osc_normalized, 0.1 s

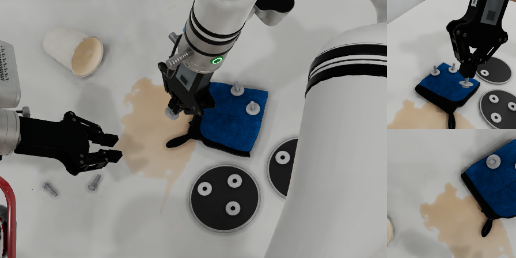R 379 -64 130, 1 37 -93, -73 -63 -26, 3. L 325 32 114, 15 -69 -71, -94 -32 12, 20. Camera -16 -213 871, 43 15 -89, 3 -99 -15

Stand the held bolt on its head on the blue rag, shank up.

[0.034, -0.045, -0.035, -0.049, -0.028, 0.040, 1.00, -0.032, 0.035, -0.029, 0.050, 0.057, 0.049, 0.36]
